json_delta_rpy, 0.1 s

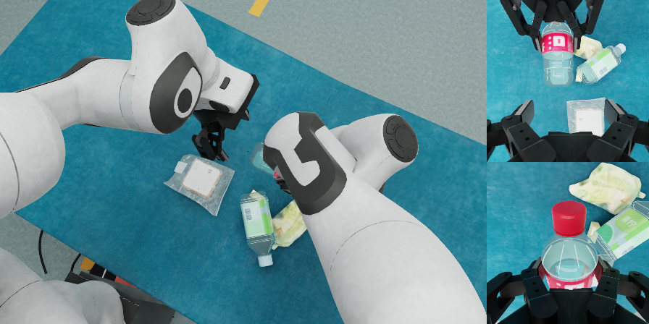R 437 -7 144, 0 42 -91, -100 1 0, 58. L 419 108 229, -1 -35 -94, -100 2 0, 85. Camera 127 -49 1023, 30 14 -94, 43 -91 0

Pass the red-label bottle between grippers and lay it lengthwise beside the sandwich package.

{"right": {"grip": 0.49}, "left": {"position": {"x": 0.1, "y": -7.7, "z": -10.0}, "rotation": {"roll": -0.6, "pitch": 0.0, "yaw": 0.0}}}
